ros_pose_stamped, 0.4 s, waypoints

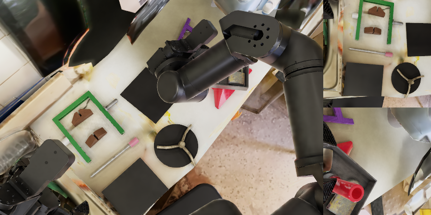R 442 -388 105, -4 -70 -71, -100 6 0, 46. L 309 133 337, 12 -31 -94, -97 -23 -5, 105. Camera 146 6 1040, 25 -18 -95, -57 -82 0
right_pose: {position: {x: 0.4424, y: -0.3880, z: 0.1046}, orientation: {x: 0.636, y: -0.672, z: 0.258, w: 0.277}}
right_gripper: {position: 0.0460}
left_pose: {position: {x: 0.3089, y: 0.1327, z: 0.3372}, orientation: {x: 0.769, y: -0.616, z: 0.146, w: 0.086}}
left_gripper: {position: 0.1052}

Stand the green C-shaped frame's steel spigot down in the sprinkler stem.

right_pose: {position: {x: 0.4445, y: -0.3894, z: 0.1340}, orientation: {x: 0.634, y: -0.673, z: 0.261, w: 0.277}}
right_gripper: {position: 0.0377}
left_pose: {position: {x: 0.3088, y: 0.1326, z: 0.3371}, orientation: {x: 0.769, y: -0.616, z: 0.145, w: 0.085}}
